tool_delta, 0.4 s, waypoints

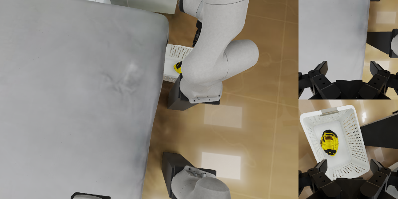R 297 984 528, -6 93 -36, -47 -35 -81, 85. L -146 588 -243, 3 100 1, 99 -3 -11, 85. Camera 1455, 0 99 16, 100 0 0

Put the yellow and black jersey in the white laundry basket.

R500499502500500500500
